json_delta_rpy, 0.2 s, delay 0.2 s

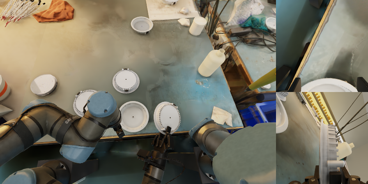R 172 -156 71, 90 -43 -5, -17 -45 88, 34. L 213 90 74, 0 0 -100, 89 45 0, 87. Camera 82 22 731, 41 -8 -91, -8 -100 5

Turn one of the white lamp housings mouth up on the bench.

{"right": {"position": {"x": 4.3, "y": 0.9, "z": 1.8}, "rotation": {"roll": 2.3, "pitch": -1.5, "yaw": -0.4}, "grip": 0.00}}
